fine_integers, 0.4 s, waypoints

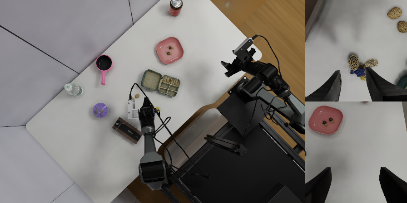R 172 -305 230, 63 0 -78, -1 -100 -1, 68. L 242 134 74, -1 -2 -100, 77 -64 0, 37. Camera 216 134 1436, 4 -5 -100, -69 -72 0
17217,-30528,23045,-29597,143,-10411,6835,24171,13426,7429,28346,13281,-263,3709

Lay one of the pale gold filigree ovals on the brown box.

17228,-30536,23051,-29597,137,-10397,6896,23485,12173,4354,28158,13778,-19,3706
